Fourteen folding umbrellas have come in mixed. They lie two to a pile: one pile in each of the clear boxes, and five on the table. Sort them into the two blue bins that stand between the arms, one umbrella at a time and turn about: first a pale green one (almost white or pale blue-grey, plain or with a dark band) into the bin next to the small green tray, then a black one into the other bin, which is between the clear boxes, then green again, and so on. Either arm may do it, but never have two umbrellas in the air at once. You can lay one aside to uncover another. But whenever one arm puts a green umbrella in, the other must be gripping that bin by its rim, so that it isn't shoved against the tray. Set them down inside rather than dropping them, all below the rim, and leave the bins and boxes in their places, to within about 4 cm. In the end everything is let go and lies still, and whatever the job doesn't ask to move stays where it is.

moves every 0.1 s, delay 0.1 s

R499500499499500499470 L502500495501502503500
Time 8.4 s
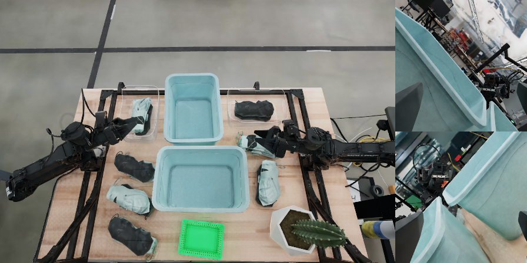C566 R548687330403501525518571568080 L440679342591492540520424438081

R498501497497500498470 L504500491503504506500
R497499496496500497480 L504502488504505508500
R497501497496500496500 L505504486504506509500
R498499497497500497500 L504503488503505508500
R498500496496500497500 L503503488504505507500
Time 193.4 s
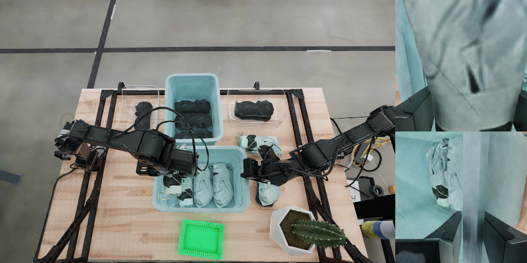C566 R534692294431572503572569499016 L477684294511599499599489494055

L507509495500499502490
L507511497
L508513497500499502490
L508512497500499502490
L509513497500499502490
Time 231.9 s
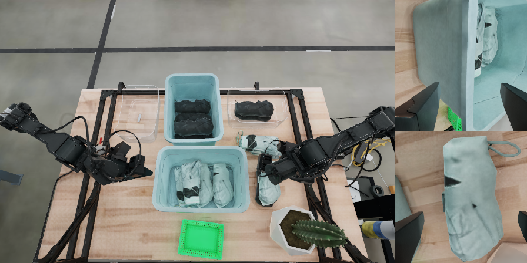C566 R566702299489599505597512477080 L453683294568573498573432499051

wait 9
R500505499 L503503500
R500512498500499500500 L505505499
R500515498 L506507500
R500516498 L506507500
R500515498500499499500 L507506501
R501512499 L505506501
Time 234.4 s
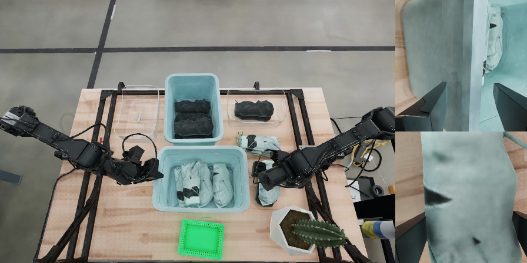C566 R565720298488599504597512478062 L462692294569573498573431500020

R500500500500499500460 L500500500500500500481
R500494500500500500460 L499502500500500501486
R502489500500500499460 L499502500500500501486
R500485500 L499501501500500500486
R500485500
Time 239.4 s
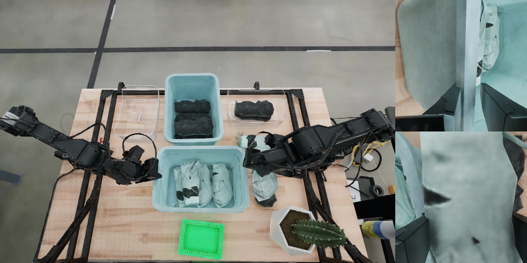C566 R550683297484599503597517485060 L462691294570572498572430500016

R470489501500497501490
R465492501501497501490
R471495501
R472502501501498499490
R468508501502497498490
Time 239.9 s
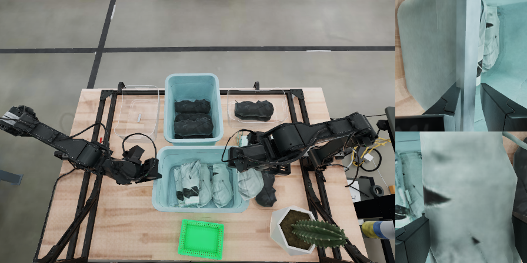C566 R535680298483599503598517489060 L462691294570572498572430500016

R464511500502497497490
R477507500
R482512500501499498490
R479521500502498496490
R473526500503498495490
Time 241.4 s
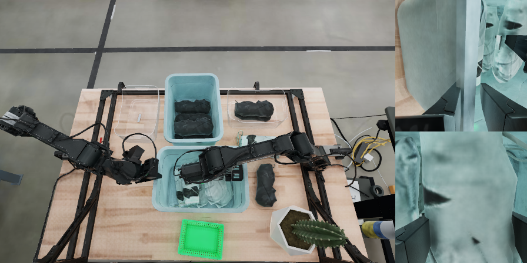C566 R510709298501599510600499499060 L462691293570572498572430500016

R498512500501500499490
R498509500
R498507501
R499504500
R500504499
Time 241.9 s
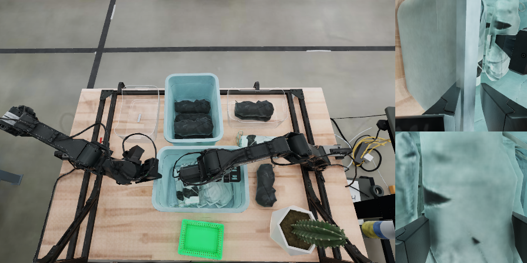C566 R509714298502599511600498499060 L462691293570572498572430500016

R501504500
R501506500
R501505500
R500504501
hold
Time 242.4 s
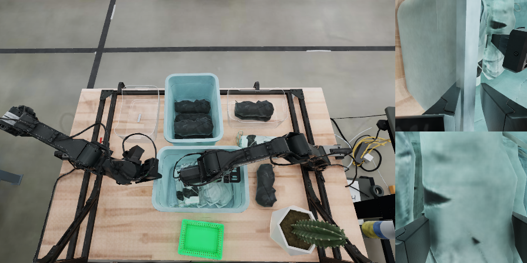C566 R510716298502599511600498499060 L462691294570572498572430500016

hold
hold
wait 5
R500499500500500499515
R500499500500500499515
R499492499500500500512
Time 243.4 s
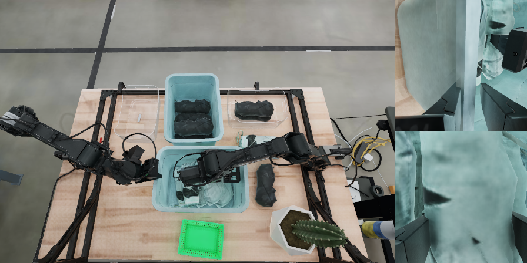C566 R509716298502599511600498499071 L462691294570572498572430500016

R500484498
R501471498500500503500
R506465497500500503500
R513454497500501508508
R520448499500501511508
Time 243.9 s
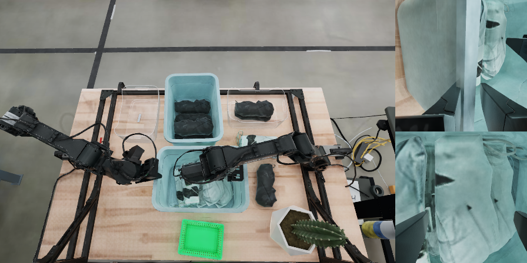C566 R511700297496599511600504499075 L462691294570572498572430500016

R532452499501501511505
R539458499502502510500
R541477498502503505500
R538491497502503502500
R537498497503502500500
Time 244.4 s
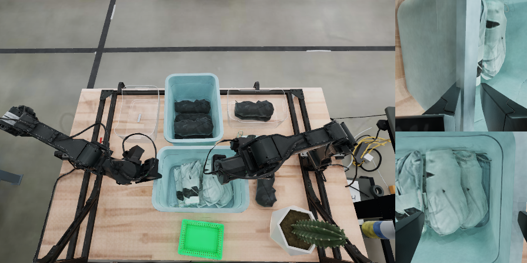C566 R529682296483597514598518496080 L462691294570572498572430500016

R525499498
R525504497502502499500
R531508498502503498500
R537509496503502498500
R525506498
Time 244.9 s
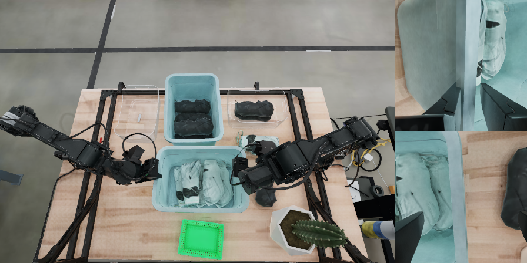C566 R544683295484597519598518493080 L462691294570572498572430500016

R522512499502502499500
R526519498503502498500
R530523497504502498500
R520516498502502499500
R515521498502502498500
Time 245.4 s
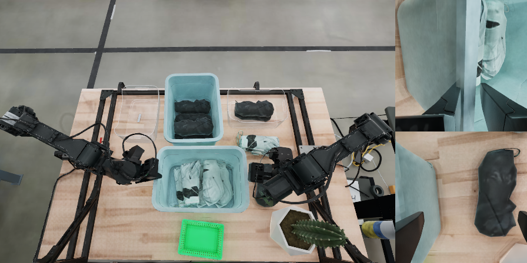C566 R556691294486596524598516491080 L462691294570572498572430500016

R515528497502502497500
R516532498503502497500
R510521498502502498500
R508518498
R505516498501501499500
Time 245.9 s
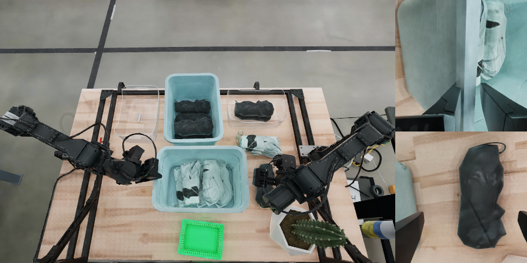C566 R562702293490596527598513489080 L462691294570572498572430500016

R506517499502501498500
R504513500
R504512500501501499500
R502508500
R502506499
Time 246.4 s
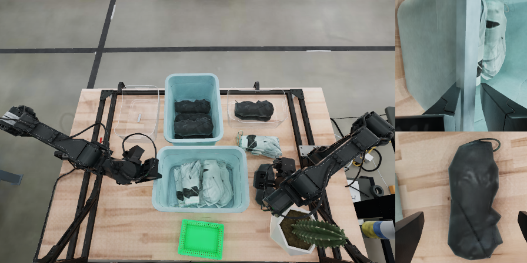C566 R564708293492595529598512488080 L462691294570572498572430500016

R502506499501500499500
R501506499
R502506501
R501506500
R502506500501501499500
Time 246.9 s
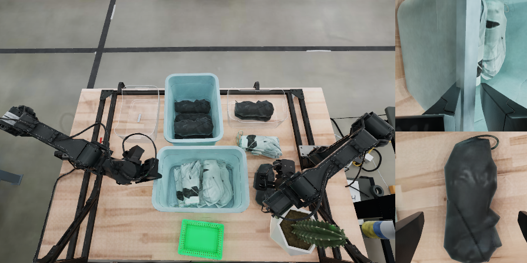C566 R565710293492595530599512488080 L462691294570572498572430500016

R500503499
hold
hold
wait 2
R500516500
R500530500
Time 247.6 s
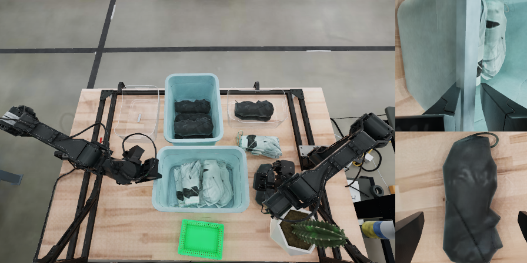C566 R565713293493595531599511487080 L462691294570572498572430500016

R501528500500499500500
R499526502
R499532505
R499523503
R500514501
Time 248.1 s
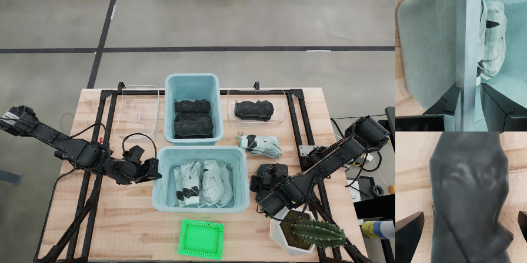C566 R564727293492595530598513487080 L462691294570572498572430500016

R501512501
R501510503501500499460
R500504501501500500460
R500500500500500500460
R501500501500500500460
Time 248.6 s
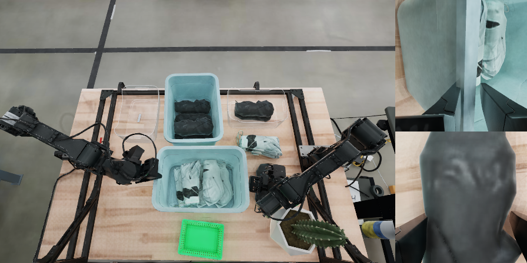C566 R564730294492595530598512488064 L462691294570572498572430500016

R501495500500500500460
R501489498500500500460
R502480497500500499460
R502474496
R503466501500497500490
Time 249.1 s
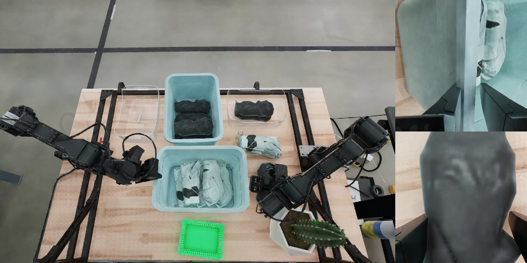C566 R565723293493595531599511488063 L462691294570572498572430500016

R504462508501495500490
R499458518503490499490
R494455524504486499490
R488458526504486499490
R485463525504486499490
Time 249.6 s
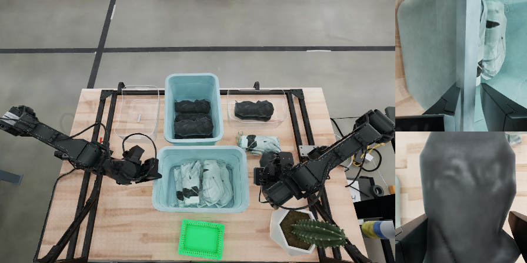C566 R563703301489594533599510505063 L462691294570572498572430500016

R486470520503488499490
R487476518503490499490
R493488510502495499490
R498496503
hold
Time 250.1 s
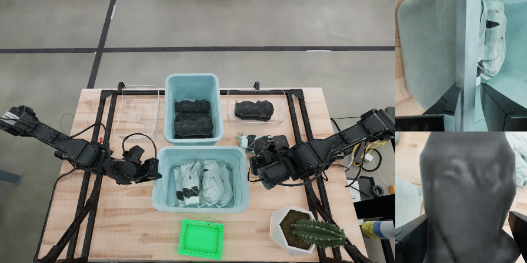C566 R558693308486593535598507519063 L462691294570572498572430500016

hold
hold
hold
R494491507501496500490
R487482514502491500490
R478474523504486499490
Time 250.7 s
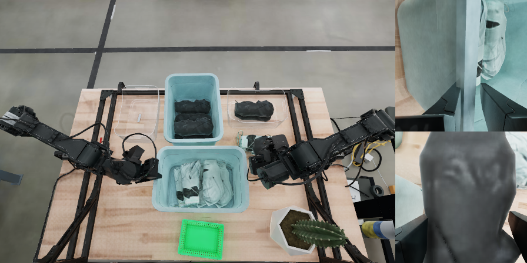C566 R555690310484593534597508524063 L462691294570572498572430500016

R473471527505484498490
R472477525505485497490
R472482521504487498490
R473486520504488498490
R481490514503491499490
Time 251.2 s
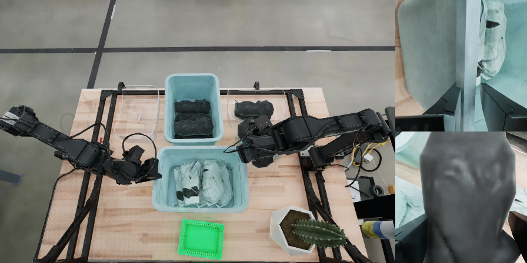C566 R542679322480591536588501547063 L462691294570572498572430500016

R479493513503491499490
R473493515503490499490
R467493519504488498490
R477495513503491498490
R478497513502491499490
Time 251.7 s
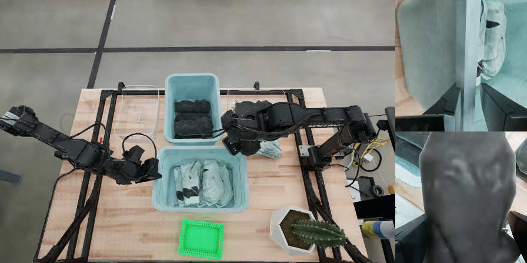C566 R530677329477590537579495561063 L462691294570572498572430500016

R473498516503490499490
R468497520504488498490
R477497514503491499490
R477499514503491499490
R472500516504489499490
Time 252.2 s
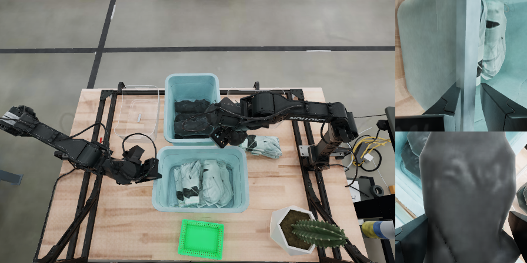C566 R517676336473589536568491573063 L462691294570572498572430500016

R468501519504487498490
R478500512503491499490
R479502514503491499490
R474504518504489499490
R470505522504487498490
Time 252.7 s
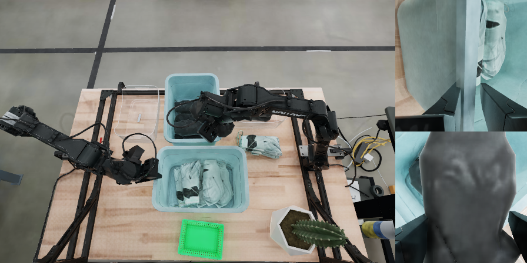C566 R504678345468588536552485584063 L462691294570572498572430500016

R482503514502492499490
R483506513502492499490
R480513518503489498490
R476516523504486497490
R482519524504487496490
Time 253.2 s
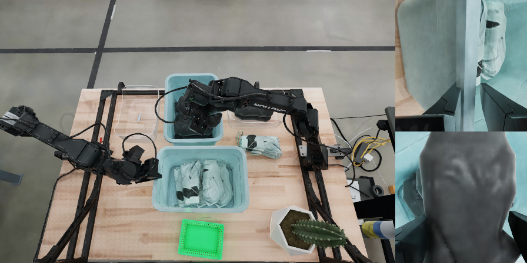C566 R494683355465588533535480591063 L462691294570572498572430500016

R487522524503488495490
R489525524503488494490
R493517516502492496490
R497518514501493496490
R498523518501492495490
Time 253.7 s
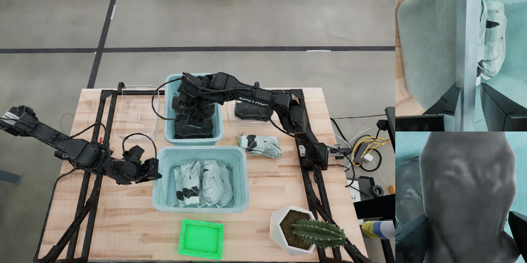C566 R490693364467589530518475595063 L462691294570572498572430500016

R499530523501490493490
R500521516501493495490
R500520513501494495490
R500523512500494495490
R500525513500494495490
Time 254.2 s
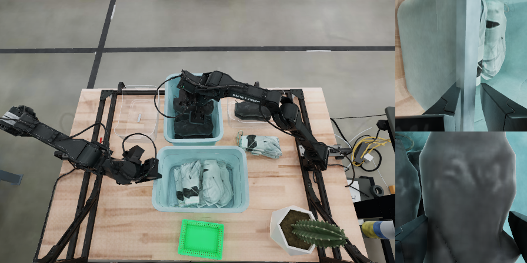C566 R491706372473592527503473596063 L462691294570572498572430500016

R501517510500496497490
R499513506500498498490
R499513505500498498490
R498512505
R499511503500498499490
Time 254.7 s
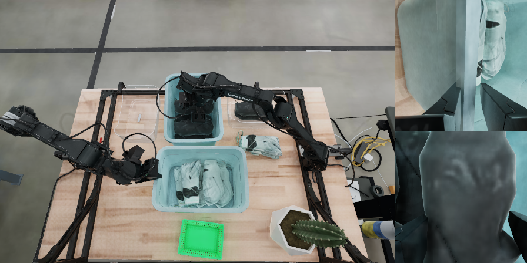C566 R491714376475594525497473596063 L462691294570572498572430500016

R499508502
R500505501
R500504500
R500504501
R500505500500500499490
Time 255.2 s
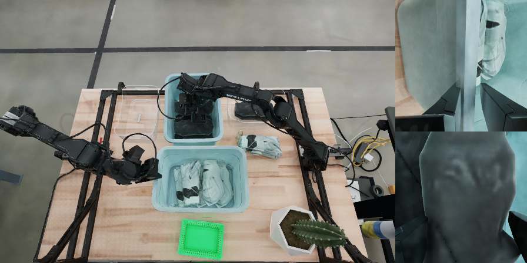C566 R491717377475594525496473596063 L462691294570572498572430500016

R501505499
R501505500
R500503499
R500503499
R500503499
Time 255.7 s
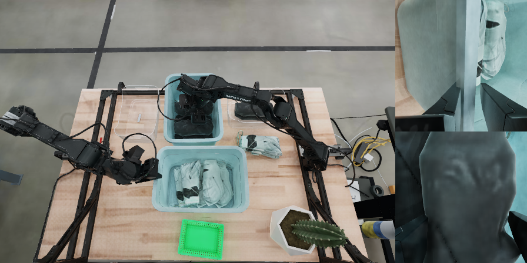C566 R491718377476594525496473596063 L462691294570572498572430500016

hold
R500503499
hold
R500502499
hold
R500501499500500500518
R500502499499500500518
R503495497499500500516
R505487496
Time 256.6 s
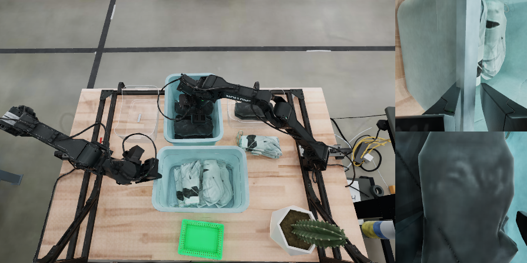C566 R491718377476594525496473596079 L462691294570572498572430500016

R509478491
R512468488
R519461483498503500500
R526459480496505500500
R532460476495505500500
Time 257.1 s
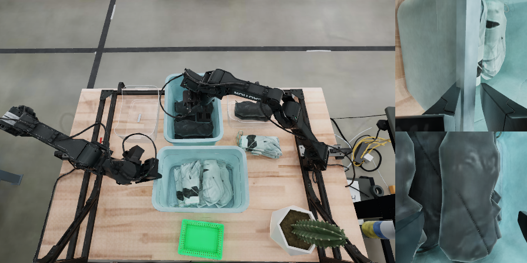C566 R498701370477594524499475597080 L462691294570572498572430500016

R535462475494505499500
R532470476494505499500
R530479480495505499500
R528482482496504499500
R517489489497502499500
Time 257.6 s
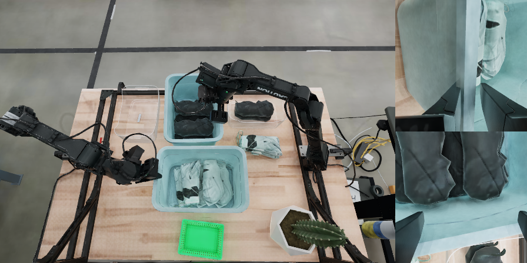C566 R514687360479596518507483598080 L462691294570572498572430500016

R520496489497503498500
R527500485496504497500
R534501482495505496500
R520500489497503498500
R520505490497503498500
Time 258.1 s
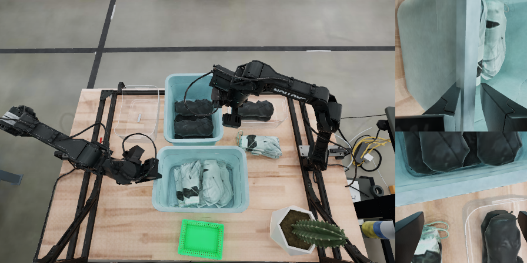C566 R525685353484598513513489599080 L462691294570572498572430500016

R526509487496504497500
R532513484495504495500
R520509490497503497500
R520510490497503497500
R524513487497504496500
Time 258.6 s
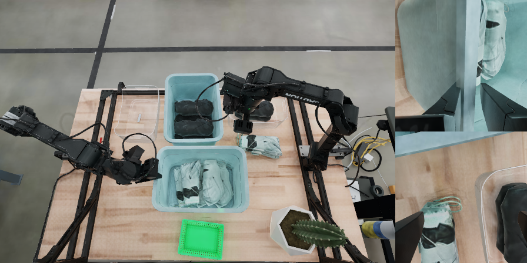C566 R537689348490599509518493598080 L462691294570572498572430500016

R531516485496504495500
R520510490497503497500
R519510490497503497500
R523514488497503496500
R526515487497503496500
